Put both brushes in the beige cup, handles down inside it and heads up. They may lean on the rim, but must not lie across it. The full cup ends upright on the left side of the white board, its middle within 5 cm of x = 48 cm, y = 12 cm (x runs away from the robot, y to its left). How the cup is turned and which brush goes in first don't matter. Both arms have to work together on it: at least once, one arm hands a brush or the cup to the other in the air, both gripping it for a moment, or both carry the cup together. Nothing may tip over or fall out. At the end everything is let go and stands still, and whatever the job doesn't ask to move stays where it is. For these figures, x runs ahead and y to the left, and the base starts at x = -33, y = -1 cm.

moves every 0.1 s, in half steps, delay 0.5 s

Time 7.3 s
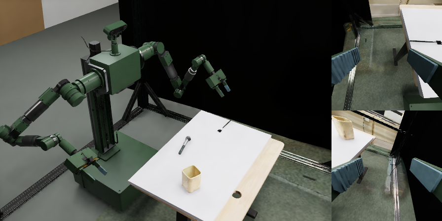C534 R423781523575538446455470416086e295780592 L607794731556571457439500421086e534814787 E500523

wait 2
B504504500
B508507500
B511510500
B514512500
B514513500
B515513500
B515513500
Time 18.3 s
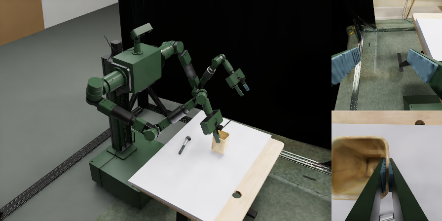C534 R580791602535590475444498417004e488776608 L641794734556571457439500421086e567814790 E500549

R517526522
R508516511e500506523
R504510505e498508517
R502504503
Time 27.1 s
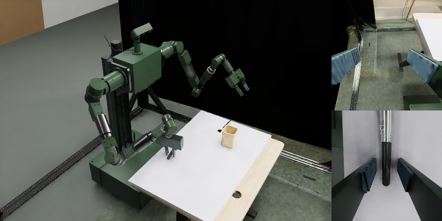C534 R510819604509598516592498460037e439793565 L641794734556571457439500421086e567814790 E500549

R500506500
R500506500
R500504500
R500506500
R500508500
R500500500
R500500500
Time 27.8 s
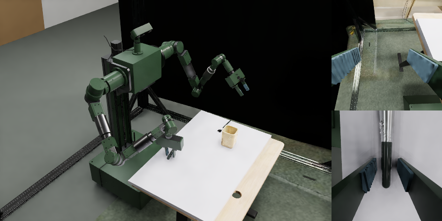C534 R510821604509598516592498460037e439793565 L641794734556571457439500421086e567814790 E500549

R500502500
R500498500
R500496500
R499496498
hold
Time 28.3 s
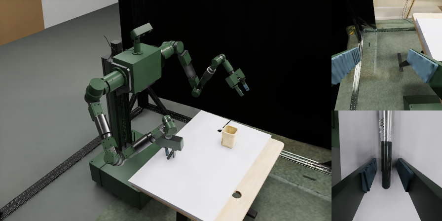C534 R510821604509598516592498460037e438793565 L641794734556571457439500421086e567814790 E500549

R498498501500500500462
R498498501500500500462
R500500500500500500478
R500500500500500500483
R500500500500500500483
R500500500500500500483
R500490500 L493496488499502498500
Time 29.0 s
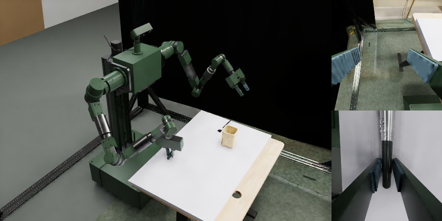C534 R509821604509598516591498460017e438793565 L641794734556571457439500421086e567814790 E500549

R502482499 L486492475496506498500
R514468502501506492490 L470488450493512498462
R524458505505512484490 L457484429490516497462
R543454508508522471490 L445476409489520496477
R557452510510528463490 L438472397486522495495
R564456509513532458490 L436470393485522494500
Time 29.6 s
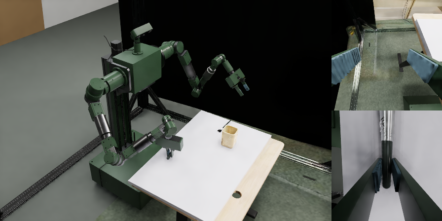C534 R509820604508598516591499459017e438793565 L640794732556570456438500421086e567815788 E500549

R568458512518534454490 L434470394485522494500
R570460513520532453490 L432468398485522494500
R570458513523530453490 L432466398485524494500
R570460513525528454490 L430464400485522494500e472504439
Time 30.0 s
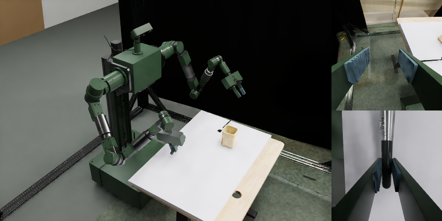C534 R518809606530594518583484446017e437795566 L629790715551565443428496431051e564816781 E500549

R570460513527528453490 L430464402485522494500e468504437
R568460514528526454490 L428462404484522492500
R567460513531522455490 L428462404484522492500
R568460514533520453490 L426462408484520492500
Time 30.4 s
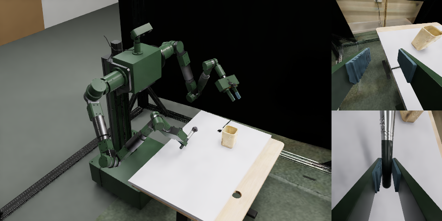C534 R533800607564574519558468425017e430803572 L615783693543556429417493445050e560818770 E500549

R568460514534518452490e483554605 L426460410484520492500
R566460516534514452490 L426460410484520492500
R568460514535512454490 L424458412483520490500
R560464513533508458490 L424458414483520490500
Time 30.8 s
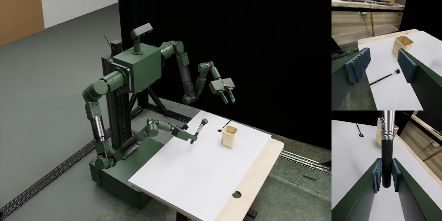C534 R548790610589542517532470410017e423815586 L600775672533544417409493460050e554819758 E500549

R552468513530506463490 L425458416483520490500
R536478505521504474490 L434462417486516491500
R523488508511502484490 L440468420487514492500e500490477
R510490500504502492490 L459480428489510496500e512490486
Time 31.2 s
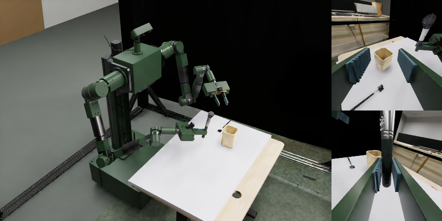C534 R562781611599504512512486402017e420823602 L584766653523531408403496475050e547818749 E500549

L478490437495506496500
L491496454
L499498471
L500502487e518496507
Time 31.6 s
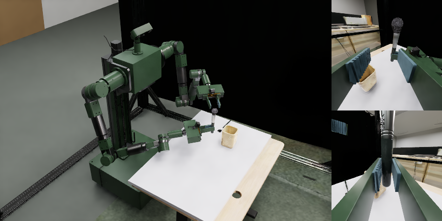C534 R570776614598482508508500400017e422824607 L570759636512520403401500488050e543817743 E500549

Le518498511
hold
hold
hold
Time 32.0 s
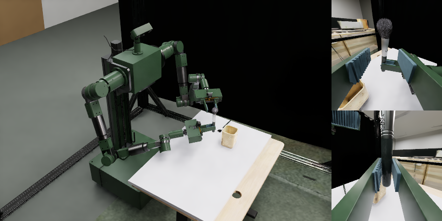C534 R570776614598482508508500400017e423824606 L567759626510518402400501490050e545815740 E500549

hold
hold
L501496492
L501494482498502501500
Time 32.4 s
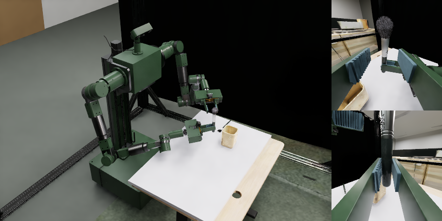C534 R570776614598482508508500400017e423824606 L567759625510518402400501490050e546815740 E500549

L501494464498502501489
L504496452498500501489e524480482
L503498450500500500495e528480487
L505504454
L503502468
L502502479
L500500490498500501461e515494504
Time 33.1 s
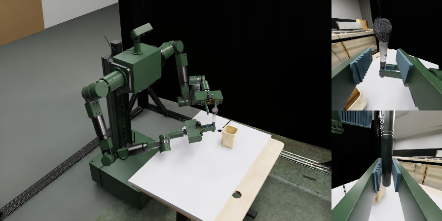C534 R570776614598482508508500400017e423824606 L567758618509516402400499491041e548813738 E500549

L500500497500500500461e518496507
L502500499502500499477
L500500500500500500482
L500498500498500501482
